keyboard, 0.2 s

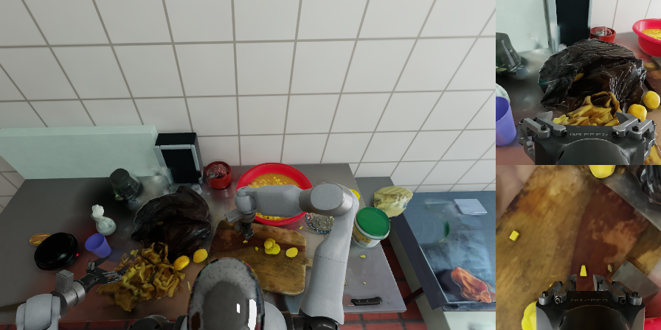R -25 1100 549, -4 100 -2, -44 0 90, 27. L -520 989 397, 28 59 76, 94 -2 -33, 102. Camera 1173, -1 74 68, 100 1 0

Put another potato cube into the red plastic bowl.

R> f11 s1 e2
